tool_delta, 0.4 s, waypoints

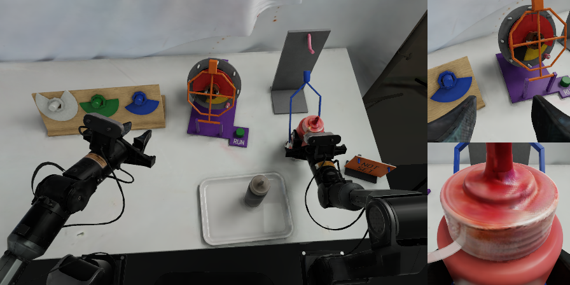R 269 759 374, -5 39 92, 100 0 5, 67. L -180 593 299, 35 51 79, 92 0 -40, 45. Camera 871, -1 91 42, 100 1 0

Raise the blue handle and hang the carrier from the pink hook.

R497500500500500500519 L500500500500500500501
